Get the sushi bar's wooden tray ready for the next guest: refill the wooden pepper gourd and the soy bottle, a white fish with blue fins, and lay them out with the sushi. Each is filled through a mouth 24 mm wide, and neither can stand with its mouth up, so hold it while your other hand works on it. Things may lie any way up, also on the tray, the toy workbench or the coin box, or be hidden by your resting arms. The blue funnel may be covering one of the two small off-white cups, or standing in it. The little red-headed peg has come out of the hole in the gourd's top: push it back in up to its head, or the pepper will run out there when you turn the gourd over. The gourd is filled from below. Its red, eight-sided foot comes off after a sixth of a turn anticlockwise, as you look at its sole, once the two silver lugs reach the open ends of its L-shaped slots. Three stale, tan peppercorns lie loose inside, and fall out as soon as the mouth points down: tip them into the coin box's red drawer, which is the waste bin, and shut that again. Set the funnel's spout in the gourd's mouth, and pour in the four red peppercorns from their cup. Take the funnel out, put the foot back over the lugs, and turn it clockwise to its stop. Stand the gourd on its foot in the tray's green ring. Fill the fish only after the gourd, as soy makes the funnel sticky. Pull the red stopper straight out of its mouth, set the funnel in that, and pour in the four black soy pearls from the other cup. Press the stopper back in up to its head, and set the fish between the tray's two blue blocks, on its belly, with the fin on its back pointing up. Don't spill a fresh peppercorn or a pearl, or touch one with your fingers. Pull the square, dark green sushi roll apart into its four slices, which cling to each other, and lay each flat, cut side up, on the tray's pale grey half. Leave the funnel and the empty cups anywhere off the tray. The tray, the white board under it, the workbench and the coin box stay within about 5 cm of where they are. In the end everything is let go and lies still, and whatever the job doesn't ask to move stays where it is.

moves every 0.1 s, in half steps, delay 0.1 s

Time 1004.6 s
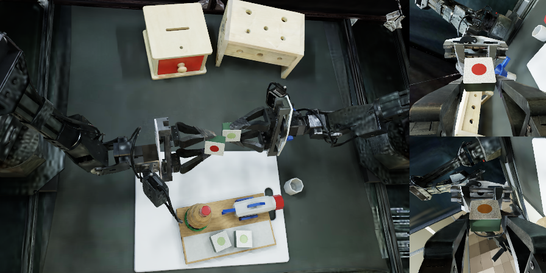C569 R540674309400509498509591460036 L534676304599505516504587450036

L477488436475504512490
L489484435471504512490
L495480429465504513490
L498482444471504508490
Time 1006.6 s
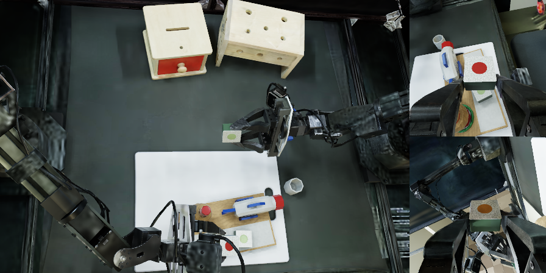C569 R541674308400509497509591460036 L538682253583556501496507400036

L477574488480478527490
L476566496484480523490
L480550498489484517490
L484540497493490514490
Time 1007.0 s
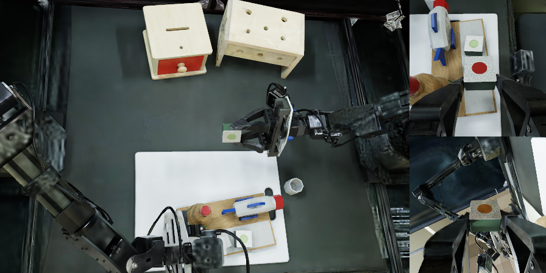C569 R541674308400509497509591460036 L535695252572569505511496401036

L488532497495492510490
L492528497496494506490
L494522496498496504490
L494518498498498504490
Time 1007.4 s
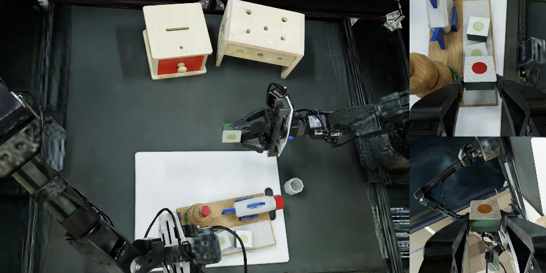C569 R541674308400509497509591460036 L532702253567574508518494402036

L496512498
L498510498
L500512496
L500516496
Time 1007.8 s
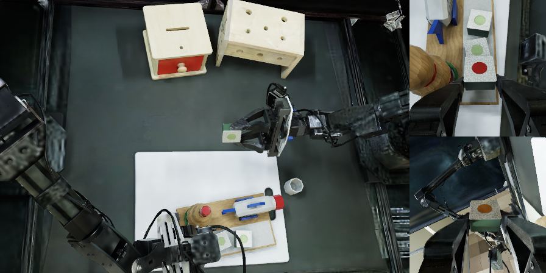C569 R541674308400509497509591460036 L532704253566575508520493402036

L500518500
L498510498
L498506500
hold
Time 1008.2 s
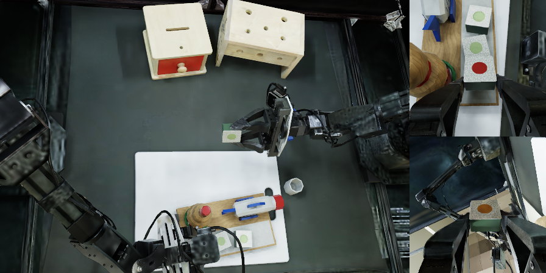C569 R541674308400509497509591460036 L532707253566575508520493402036

hold
L496500500
L496502502
hold
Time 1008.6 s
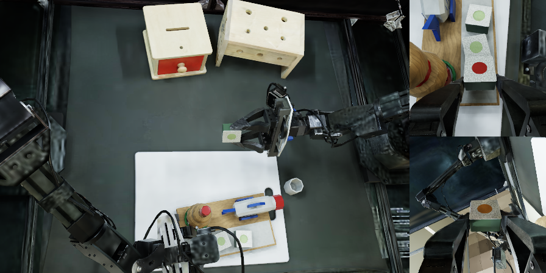C569 R541674308400509497509591460036 L532707253566575508519493402036

hold
hold
hold
L502496498
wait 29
R507492488506496496490 L498502502503498492490
R516486479512490495490 L498506502505498486490
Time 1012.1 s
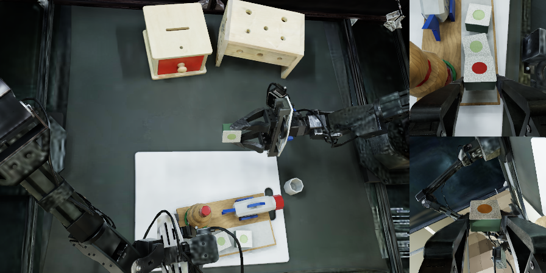C569 R541674308400509497510591460036 L532707253567574508519493402036

R527476464525482492490 L492514503510500475490
R536474453533478488490 L488524505515502467490
R538472447535476489490 L486530503517502461490
R536474447537474491490 L484530503519504459490
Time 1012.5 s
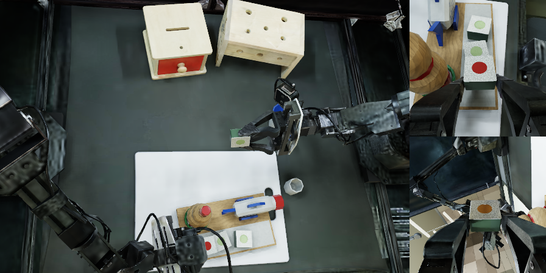C569 R545669303402514490517595475036 L533706253579561511521490403036

R532478448539476491490 L486530503519504467490
R530480452541478493490 L488530503516504473490
R524476450538478495490 L489528509511502487490
R520476451538478495490 L491528509510502497490
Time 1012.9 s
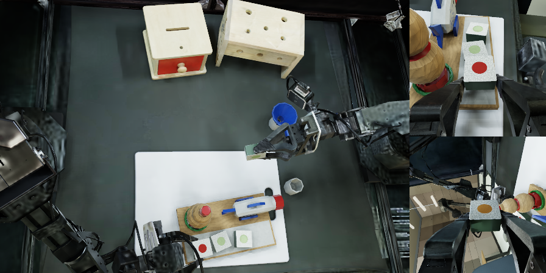C569 R551666296405523481524597500036 L532708252590543513518492402036

R516476453540478495490 L493524510508500501490
R515478455540480497490 L491522509506500502490
R513484457540480497490 L491518507
R511488457540482497490 L491516509
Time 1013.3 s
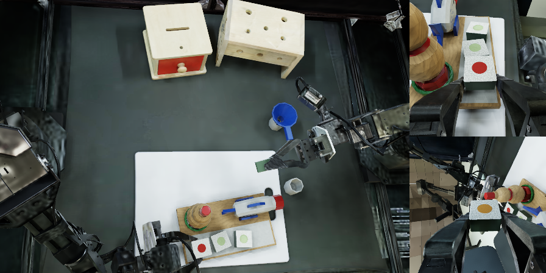C569 R555663289408531476525593527036 L532709252590541513518493402036

R511492457540484497490 L491516507506500502490
R511496459537480495490 L491518509506500502490
R504494472522488496490 L493514508
R501498484512498501490 L496510506
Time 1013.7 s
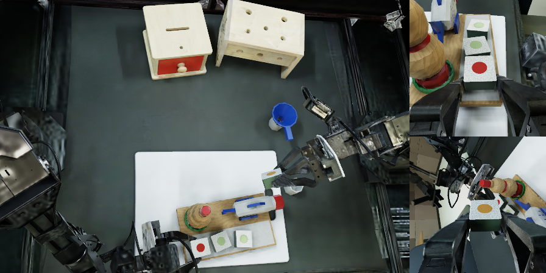C569 R558662283412540473523583550036 L532710253590541514518494402036

R502502480520498504490 L498504502502500500514
R504504470534492503490 L498504502502500500511
R507514458550486504490 L498502500500500500507
R507522454554482502490
